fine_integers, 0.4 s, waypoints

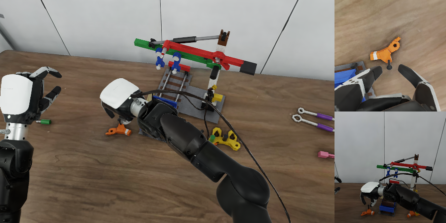R 495 145 61, 2 4 -100, 40 92 5, 26, tips -9 132 178, -6 178 172, -12 129 110, -34 125 105, -51 127 109. L 532 299 172, 67 -45 -59, 62 -9 78, 22, tips 52 135 169, 48 178 163, 41 132 105, 62 128 97, 78 128 96. Camera 170 -50 759, 46 6 -88, 12 -99 -1
49529,14495,6105,6359,30649,705,2575,-875,13168,17795,-566,17841,17220,-1225,12901,11033,-3407,12509,10500,-5077,12690,10887,53159,29927,17176,17999,13119,3928,2200,5213,13452,16912,4776,17816,16274,4074,13184,10531,6221,12832,9713,7780,12785,9576

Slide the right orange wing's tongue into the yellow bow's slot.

49718,14402,2709,6450,30692,801,2256,-885,13126,17806,-567,17846,17221,-1225,12901,11033,-3407,12509,10500,-5077,12690,10887,53166,29947,17172,17995,13124,3929,2718,5199,13514,16896,4764,17777,16265,4074,13184,10531,6221,12832,9712,7780,12785,9576
